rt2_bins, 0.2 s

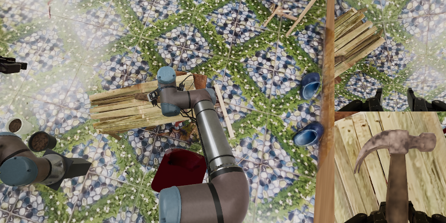R 581 43 33, 0 0 -100, -97 -24 1, 37. L 372 517 433, 49 1 -87, 0 100 1, 44. Camera 286 -87 959, 25 11 -96, 40 -92 0

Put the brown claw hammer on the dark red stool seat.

0 128 128 138 128 128 128 254 128 128 128 128 128 128 126
